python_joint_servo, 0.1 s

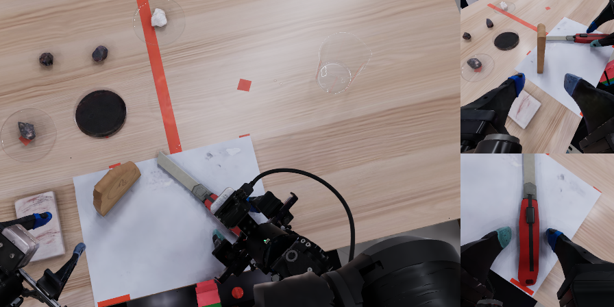R joints -27 12 -20 86 -8 8 -17, 167 -62 12, 53 33 -78, 56 -83 2, 54. L joints 15 -59 36 78 -20 -23 -31, 196 176 90, 50 -70 -50, -82 -58 0, 59. Camera 43 -29 912, 24 -6 -97, -24 -97 0
right.servo_j([-0.466, 0.211, -0.351, 1.507, -0.143, 0.145, -0.288])
right.gripper.move(0.054)
left.servo_j([0.267, -1.024, 0.633, 1.353, -0.342, -0.409, -0.533])
left.gripper.move(0.059)

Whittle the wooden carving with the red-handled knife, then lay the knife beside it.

right.gripper.move(0.055)
left.gripper.move(0.060)
